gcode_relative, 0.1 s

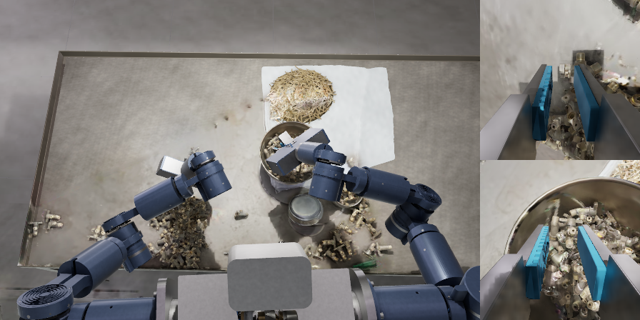R 467 -88 162, 42 30 -86, 56 -83 -1, 21. L 408 229 61, 10 35 -93, -26 -89 -36, 16. Camera 21 34 1329, 33 0 -94, -4 -100 -1

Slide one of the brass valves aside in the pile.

T1 G91 G1 X0.0 Y0.0 Z0.0 A0.0 B0.0 C0.0 S19.8
T2 G91 G1 X1.3 Y0.7 Z1.6 A0.0 B0.0 C0.0 S15.3
